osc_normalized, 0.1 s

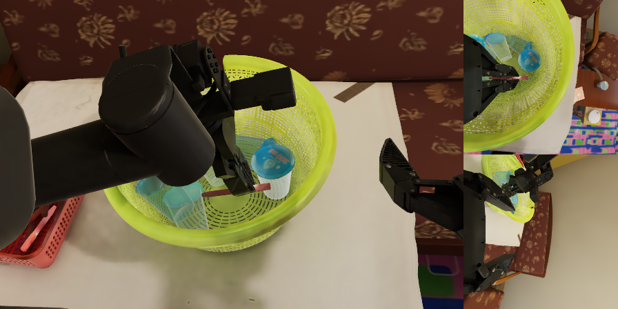R 370 -334 285, 93 25 -28, 26 -96 1, 108. L 413 -101 105, 3 -25 -97, -99 -12 0, 7. Camera 3 -193 698, 61 16 -77, 10 -99 -12

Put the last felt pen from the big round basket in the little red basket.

[0.000, 0.000, 0.000, 0.000, 0.000, 0.000, -1.00, 0.015, 0.026, 0.085, 0.000, 0.008, -0.003, 1.00]
